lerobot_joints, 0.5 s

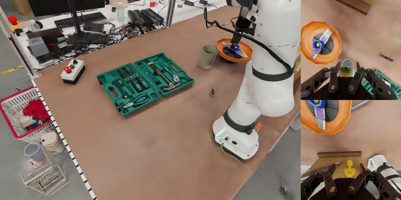R joints 30 -18 19 -141 22 104 31, 169 -207 249, -40 -5 -91, 13 -99 0, 85. L joints 41 23 -96 -131 30 125 76, 321 129 216, 0 0 -100, -52 85 1, 61. Camera -51 1145 757, 46 -46 -76, -63 -77 8
{"right_j1.pos": 29.6, "right_j2.pos": -18.1, "right_j3.pos": 19.3, "right_j4.pos": -141.5, "right_j5.pos": 21.9, "right_j6.pos": 104.5, "right_j7.pos": 31.0, "right_grip.pos": 97, "left_j1.pos": 40.8, "left_j2.pos": 23.3, "left_j3.pos": -96.4, "left_j4.pos": -131.5, "left_j5.pos": 29.6, "left_j6.pos": 125.4, "left_j7.pos": 76.1, "left_grip.pos": 69}

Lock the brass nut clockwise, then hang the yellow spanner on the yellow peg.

{"done": true}
